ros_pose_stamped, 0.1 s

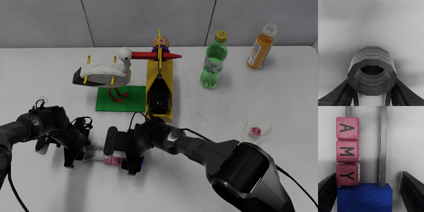R 282 79 18, 4 34 -94, 99 -11 0, 68. L 294 210 17, -2 -18 -98, 99 -13 0, 42. Camera -1 -13 879, 46 0 -89, 0 -100 0
right_pose: {position: {x: 0.2818, y: 0.0788, z: 0.0183}, orientation: {x: -0.735, y: -0.656, z: -0.131, w: 0.114}}
right_gripper: {position: 0.0684}
left_pose: {position: {x: 0.2945, y: 0.2100, z: 0.0173}, orientation: {x: 0.747, y: 0.659, z: -0.067, w: 0.060}}
left_gripper: {position: 0.0418}

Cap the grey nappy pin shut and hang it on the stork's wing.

right_pose: {position: {x: 0.2802, y: 0.0786, z: 0.0170}, orientation: {x: -0.737, y: -0.654, z: -0.128, w: 0.113}}
right_gripper: {position: 0.0702}
left_pose: {position: {x: 0.2958, y: 0.2110, z: 0.0173}, orientation: {x: 0.746, y: 0.660, z: -0.067, w: 0.060}}
left_gripper: {position: 0.0297}
